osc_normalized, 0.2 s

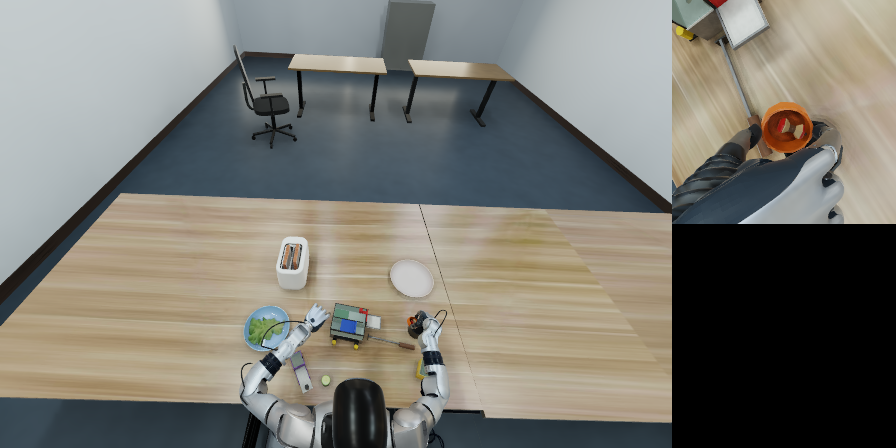R 379 -276 99, -4 44 -90, 81 -51 -29, 46, tips 10 69 137, 11 130 135, -5 80 89, -20 82 88, -33 86 82. L 344 106 150, 21 -15 -97, 80 -54 26, 29, tips -4 78 132, -6 122 132, 7 81 87, 20 83 85, 34 87 79. Camera -50 65 1147, 68 1 -74, 6 -100 3

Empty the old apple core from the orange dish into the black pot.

[-0.007, -0.037, 0.000, 0.023, 0.010, -0.026, 0.35, 0.000, 0.000, 0.000, 0.000, 0.000, 0.000, 0.000, 0.000, 0.000, 0.000, 0.000, 0.000, 0.000, 0.000, 0.000, 0.000, 0.000, 0.000, 0.000, 0.000, 0.000, 0.29, 0.000, 0.000, 0.000, 0.000, 0.000, 0.000, 0.000, 0.000, 0.000, 0.000, 0.000, 0.000, 0.000, 0.000, 0.000]
